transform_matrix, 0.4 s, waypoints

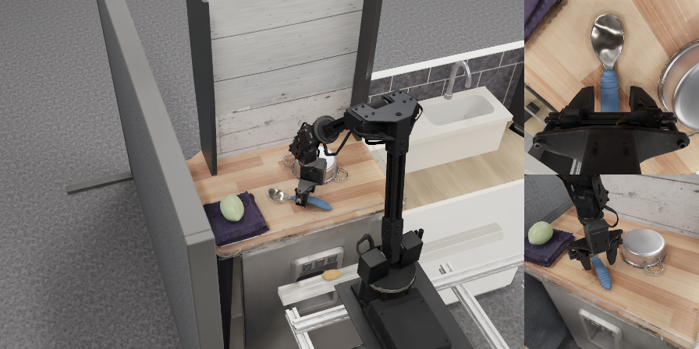R 261 42 26, 1 0 -100, 78 -63 1, 42. Camera -561 416 978, 67 -23 -71, -33 -95 0
matrix: 0.626 0.780 0.007 0.261 0.780 -0.626 -0.001 0.042 0.004 0.006 -1.000 0.026; gripper: 0.042

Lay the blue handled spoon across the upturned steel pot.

matrix: 0.633 0.774 0.004 0.260 0.774 -0.633 -0.001 0.040 0.002 0.004 -1.000 0.021; gripper: 0.035
